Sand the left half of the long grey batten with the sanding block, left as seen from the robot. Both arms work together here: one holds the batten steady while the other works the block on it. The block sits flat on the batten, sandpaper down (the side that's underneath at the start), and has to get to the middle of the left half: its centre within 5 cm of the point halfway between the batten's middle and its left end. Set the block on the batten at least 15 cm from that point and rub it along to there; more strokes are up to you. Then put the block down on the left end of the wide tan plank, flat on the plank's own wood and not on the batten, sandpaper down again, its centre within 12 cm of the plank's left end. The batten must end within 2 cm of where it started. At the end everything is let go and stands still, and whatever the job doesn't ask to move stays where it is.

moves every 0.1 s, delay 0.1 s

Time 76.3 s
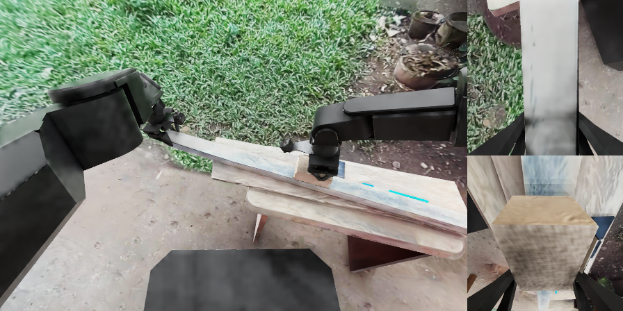C560 R559633313526596486529506595058e605538298 L447651349535592483468495405047e445556304

R500510498e495501504
R500512496e494502503
R501510496
R500506498
R500504499
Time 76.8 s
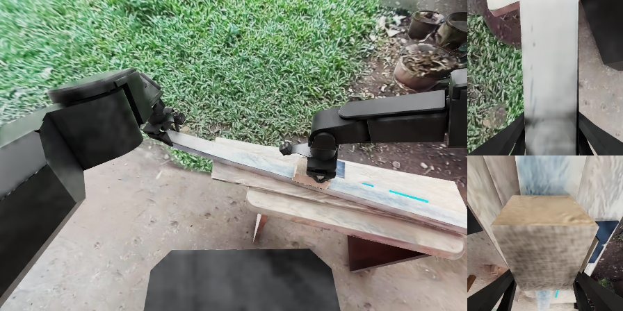C560 R560636313526595486529506596058e603539299 L447651349535592483468495405047e445556304

R499503499
R499503499
R499503499
R499503499
R500503499
R500503499
R500503499
R500503499
R500503499
R500503499
R500503499
R500503499
R497502500
R494501502
R489501503
R486502503
R483502503
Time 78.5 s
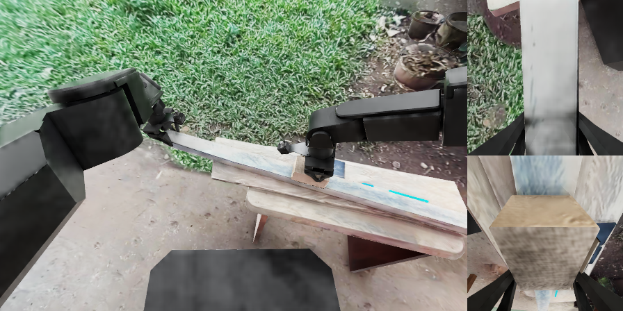C560 R558636314527595486529505595058e601539300 L447651349535592483468495405047e445556304

R482502503
R483502502
R483502502
R484502501
R483502501
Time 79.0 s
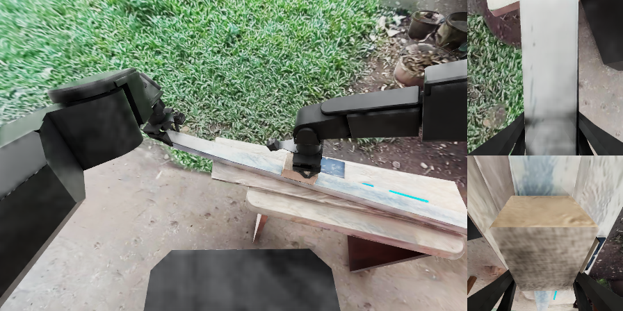C560 R550636317527595487529505596058e595541303 L447651349535592483468495405047e445556304

R483502501
R483502501e485500507
R483503502e484499507
R483502503
R484501503
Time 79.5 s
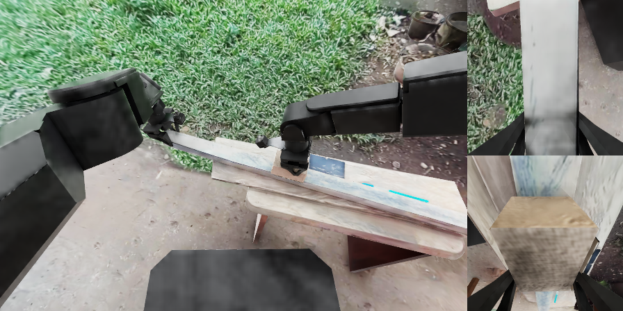C560 R543637319526595486530505595059e588541306 L447651349535592483468495405047e445556304

R485501503
R484501503
R482501504
R482502503
R482502502
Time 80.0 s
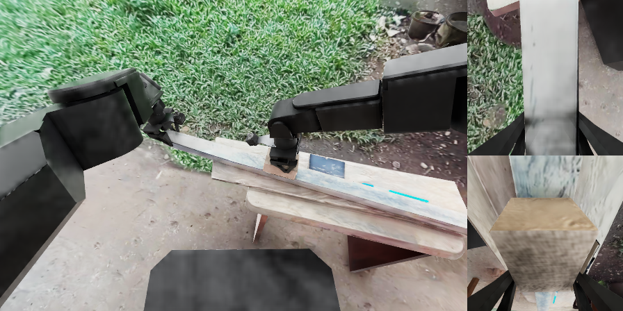C560 R537637321527595486529505596059e582542308 L447651349535592483468495405047e445556304

R483502502e484499505
R483502502e484499505
R483501503
R484501503
R485501503
